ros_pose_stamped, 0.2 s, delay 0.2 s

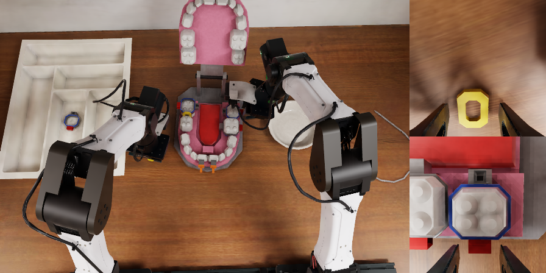R 434 -105 59, 2 37 -93, 100 -7 -1, 32. L 333 159 13, 0 0 -100, -27 -96 0, 42. Camera 32 30 906, 36 -2 -93, -3 -100 1
right_pose: {position: {x: 0.4336, y: -0.1047, z: 0.0591}, orientation: {x: -0.720, y: -0.667, z: -0.136, w: 0.134}}
right_gripper: {position: 0.0325}
left_pose: {position: {x: 0.3333, y: 0.1590, z: 0.0130}, orientation: {x: 0.990, y: -0.139, z: -0.001, w: 0.001}}
left_gripper: {position: 0.0417}

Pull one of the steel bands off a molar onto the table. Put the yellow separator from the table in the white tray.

right_pose: {position: {x: 0.4333, y: -0.1040, z: 0.0587}, orientation: {x: -0.719, y: -0.669, z: -0.134, w: 0.132}}
right_gripper: {position: 0.0293}
left_gripper: {position: 0.0390}
